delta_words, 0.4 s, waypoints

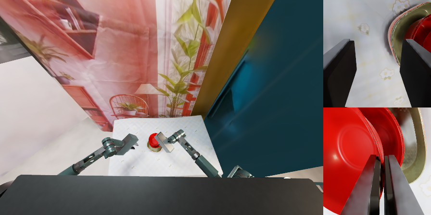R -17 825 331, -28 92 29, 64 40 -65, 2. L -208 786 295, 32 91 25, 71 -40 58, 31. Base. Camera 949, 0 75 66, 100 0 0

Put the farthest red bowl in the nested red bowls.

R left 1 down 14 away 1 tipaway 0 close 2 L right 0 tipaway 0 close 2 B500500500
